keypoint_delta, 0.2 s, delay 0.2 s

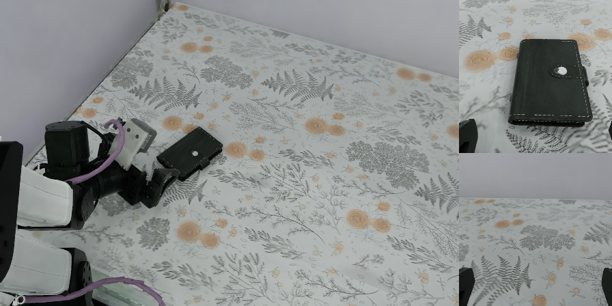R 473 581 341, 28 18 94, 96 4 -29, 91. L -133 654 501, 60 46 66, 75 -1 -67, 91. Camera 703, 0 78 62, 100 0 0

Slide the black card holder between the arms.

L500504500504499490511498498
